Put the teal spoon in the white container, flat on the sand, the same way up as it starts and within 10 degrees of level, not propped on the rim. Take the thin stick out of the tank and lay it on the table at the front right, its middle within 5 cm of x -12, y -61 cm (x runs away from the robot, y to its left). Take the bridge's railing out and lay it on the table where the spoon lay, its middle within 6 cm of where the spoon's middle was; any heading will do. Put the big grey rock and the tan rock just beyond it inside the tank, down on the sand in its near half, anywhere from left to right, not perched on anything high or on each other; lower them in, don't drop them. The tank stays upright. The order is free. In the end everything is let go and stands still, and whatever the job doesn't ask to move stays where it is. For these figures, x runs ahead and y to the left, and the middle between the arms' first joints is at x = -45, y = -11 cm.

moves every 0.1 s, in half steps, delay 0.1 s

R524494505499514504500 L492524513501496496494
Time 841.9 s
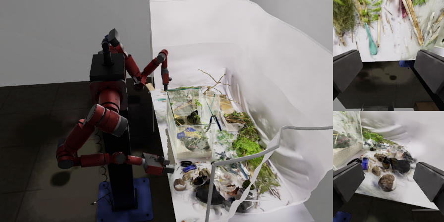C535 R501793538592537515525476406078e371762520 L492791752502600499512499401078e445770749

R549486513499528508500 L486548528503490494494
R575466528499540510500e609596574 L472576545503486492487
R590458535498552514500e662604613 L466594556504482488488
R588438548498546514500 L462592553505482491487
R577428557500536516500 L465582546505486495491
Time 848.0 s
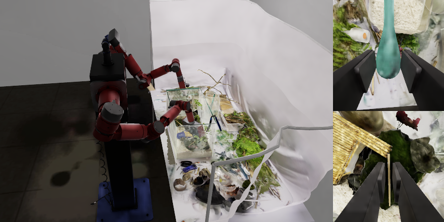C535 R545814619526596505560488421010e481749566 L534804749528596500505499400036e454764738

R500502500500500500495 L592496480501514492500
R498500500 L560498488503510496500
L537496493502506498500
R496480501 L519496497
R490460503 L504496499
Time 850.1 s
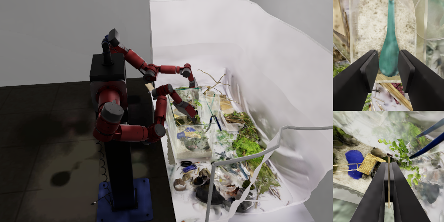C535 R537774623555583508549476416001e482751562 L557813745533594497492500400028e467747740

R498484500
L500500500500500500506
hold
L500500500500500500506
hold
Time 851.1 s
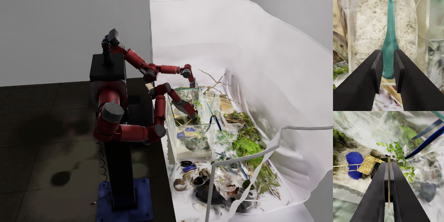C535 R537771622557581509548475416001e482751562 L557813745533595497492500400015e467746740

hold
L500500500500500500506
hold
L500500500500500500506
hold
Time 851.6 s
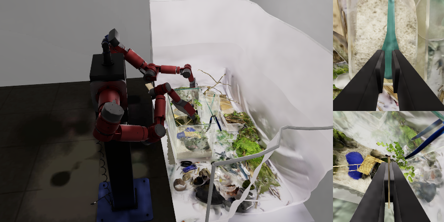C535 R537771622557581509548475416001e482751562 L557813745533595497492500400009e467746740

L500500500500500500506
hold
L500500500500500500506
hold
L500500500500500500506
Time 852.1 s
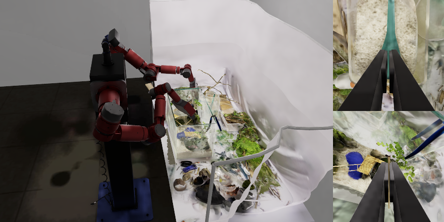C535 R537771622557581509548475416001e482751562 L557813745533595497492500400003e467746740

hold
L500500500500500500506
hold
R494484497504502499500 L494474499
R490468497506504497500 L490446499
R490464497508502497500 L477424493498504498500
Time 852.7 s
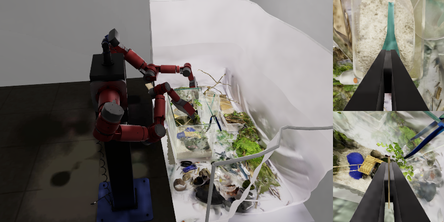C535 R536769621558581509547476415001e482751562 L556809745532595498492500400000e466747740

R488464498508502497500e488508514 L459406488496506497500
R482438467514506498500e489510509 L440410484492512499500
R471414444522508501500 L426416478490518499500
R484436413513512506500 L422420477490518497500
R491464392505512511500 L420422477490518497500
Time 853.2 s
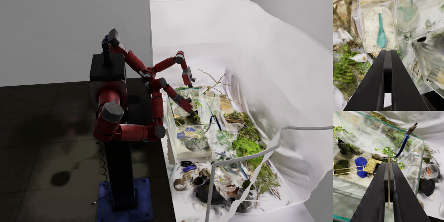C535 R532755614560579515543485411001e482751562 L543788742532594490483495402000e462754739

R494484380502512512500e508512473 L419420473490520499500
R499494379503512510500e505516466 L424418467488520496500
R494504380502512512500 L441424441490524501514
R497506376500512512500 L459430418494530503508
R497520378502514512500 L486446399497532508508
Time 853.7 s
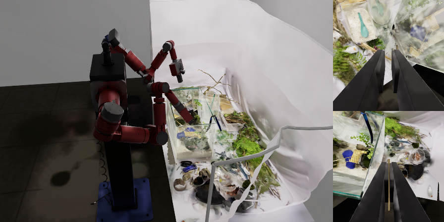C535 R529751579551585510533491406001e485754551 L520765730526593474461485409009e464752733

R494534380502516512500 L508462386501532510509
R489556387502518516500 L514470381503534510514
R488570395501522520500e478538412 L519474379501532510511e525438467
R487586405501522522500e466542409 L520474384500532512513e524430473
R488594410499522520500 L519476392502530512510
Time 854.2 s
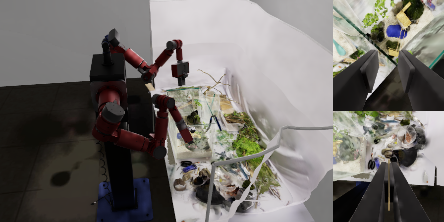C535 R527764550539592505519497402001e482761533 L522757699508595468437480425032e470738722

R485598415501522520500 L515478409503524508508
R483600415501520520500 L510482427503520506506
R481600417501520522500e440530423 L507486452501514504500
R481600419501522522500e444520426 L504490474502508502500
R483600415499522520500 L502496488e505484509
